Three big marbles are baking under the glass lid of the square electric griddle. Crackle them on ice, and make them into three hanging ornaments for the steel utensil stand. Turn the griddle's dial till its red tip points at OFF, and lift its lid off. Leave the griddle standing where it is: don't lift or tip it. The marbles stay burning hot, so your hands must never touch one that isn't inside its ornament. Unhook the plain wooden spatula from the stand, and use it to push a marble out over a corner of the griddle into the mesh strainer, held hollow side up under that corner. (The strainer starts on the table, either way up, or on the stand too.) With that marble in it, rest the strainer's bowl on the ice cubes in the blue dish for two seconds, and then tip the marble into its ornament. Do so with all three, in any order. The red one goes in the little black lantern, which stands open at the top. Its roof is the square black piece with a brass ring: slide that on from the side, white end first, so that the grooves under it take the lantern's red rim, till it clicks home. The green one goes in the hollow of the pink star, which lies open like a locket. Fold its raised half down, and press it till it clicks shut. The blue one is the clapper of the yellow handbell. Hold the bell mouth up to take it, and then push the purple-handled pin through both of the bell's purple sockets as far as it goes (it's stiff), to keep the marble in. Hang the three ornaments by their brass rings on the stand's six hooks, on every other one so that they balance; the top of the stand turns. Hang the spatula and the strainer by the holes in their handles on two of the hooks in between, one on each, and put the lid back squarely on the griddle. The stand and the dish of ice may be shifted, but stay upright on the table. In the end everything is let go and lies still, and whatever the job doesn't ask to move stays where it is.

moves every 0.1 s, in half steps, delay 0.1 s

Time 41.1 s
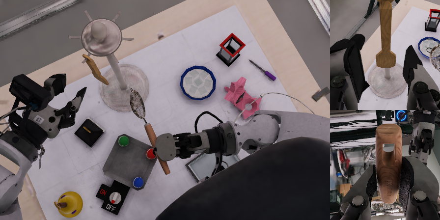C577 R491723274403484481515401506023e617689271 L454700309552526581584500446036e434690180

L526510534
L520510532e500500524
L516506527501498498500e495496520
L509504513
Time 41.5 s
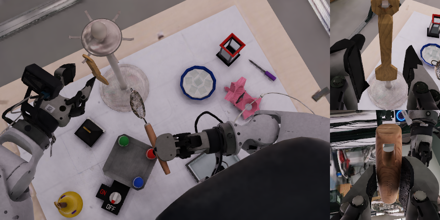C577 R491723274403484481515401506023e617689271 L458702315552524582585500447036e436691184

L508504511
L507504514
L509502513
L507502512
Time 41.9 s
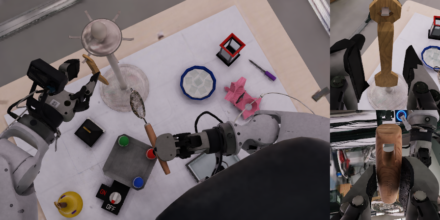C577 R491723274403484481515401506023e617689271 L460703317552524582585500447036e436691187

L509502513e492494512
L507504512e492494512
L505504509
L500502504
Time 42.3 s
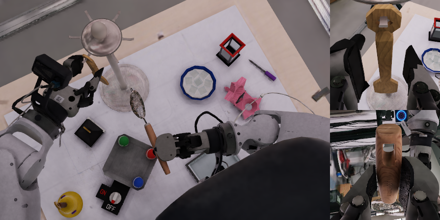C577 R491723274403484481515401506023e617689271 L461704320552524582585500447036e435691188

hold
hold
hold
L500498500502500501464
L500498500502500501464
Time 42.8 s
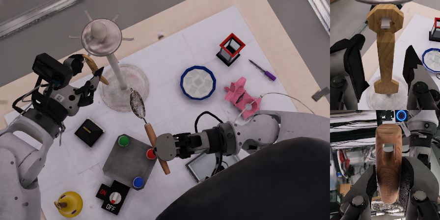C577 R491723274403484481515401506023e617689271 L461703320552524582585501447023e435691189

L500500500500500500478
L500502500500500500487
L501502498500500500487
L501502498498500499487
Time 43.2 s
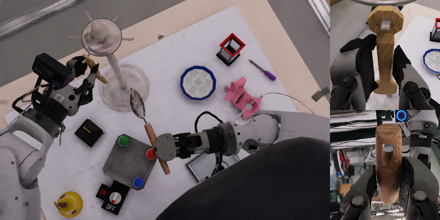C577 R491723274403484481515401506023e617689271 L461703320552524582585501447014e435691189

L501500498
L500500500
hold
hold
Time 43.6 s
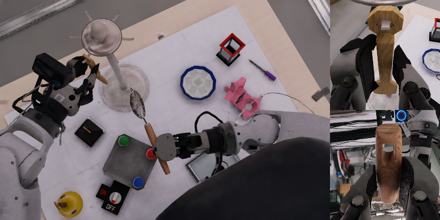C577 R491723274403484481515401506023e617689271 L461703320552524582585500447014e435691188

L495496491
L490490484
L484486477
L482488476
L483488474
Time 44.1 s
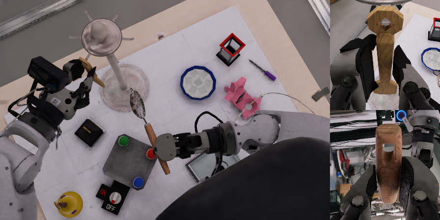C577 R491723274403484481515401506023e617689271 L459701316552524582585500447014e434690186

L483488474
L490492484
L486484478
L480472466e473478467
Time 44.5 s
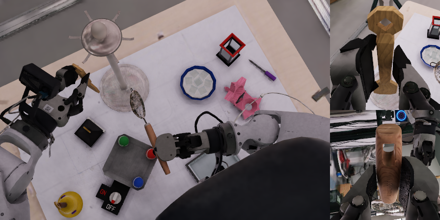C577 R491723274403484481515401506023e617689271 L457699312552524582585500447014e432688182

L481478475e476480475
L491494491
hold
hold
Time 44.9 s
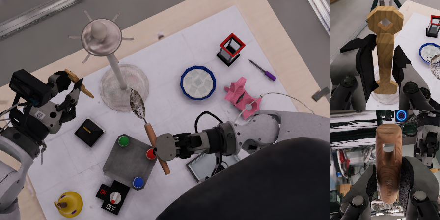C577 R491723274403484481515401506023e616689271 L454696309552524582585500447014e429686179

R477512516502496492490
R456522532503492484490
R461510530502496490490
R462516529504492486490
R457536530506484474490
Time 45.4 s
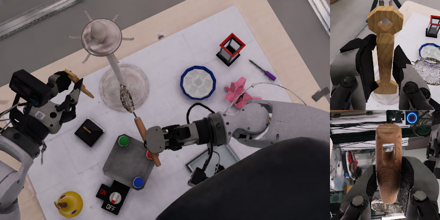C577 R485728278403496475503400505023e611690275 L454696309552524582585500447014e429686179

R463520531506490483490
R473520525508488484490
R482540516507480475490
R485540522513476473490
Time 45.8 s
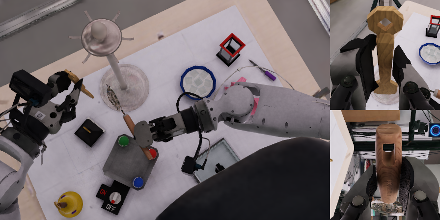C577 R479735283407513464486401500023e603689281 L454696309552524582585500447014e429686178

R491538518514476476490
R499540515515476478490 Le492492498
R507542514515474478490 Le490492498
R508540515517472479490
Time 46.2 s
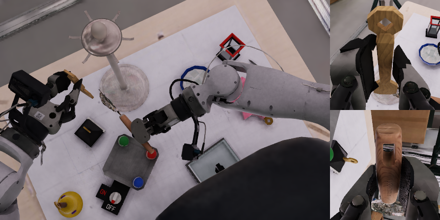C577 R480744285419532450471405487023e594686287 L454696309552524582585500447014e428686178

R510540516520472481490
R509538518521474483490
R512538517522474486490
R512536517524472487490
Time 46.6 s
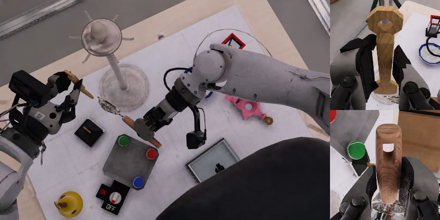C577 R483753288435549442464413467023e585683291 L454696309552524582585500447014e428685178

R511534519523472489490
R508532519525474490490
R508534519527474490490
R508530519528474493490
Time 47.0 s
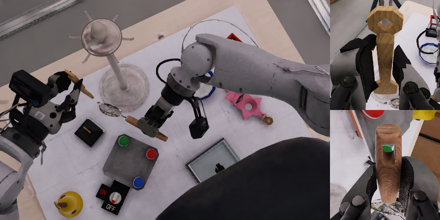C577 R487760291452564440466423445023e576680294 L454696309552524582585500447014e428685178

R508530521528474493490
R505528522529476494490e463466518
R503526521529478494490e468462520
R510526525532476493490
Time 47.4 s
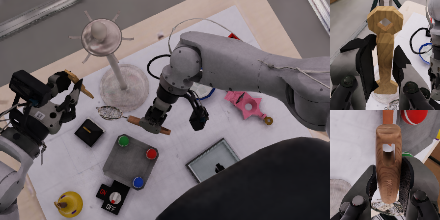C577 R488766295462575446473436428023e570676296 L454696309552524582585500447014e428685178

R507526523533476496490
R503524517533478496490
R501522516532480497490e482468514
R501520516532480497490e481460517
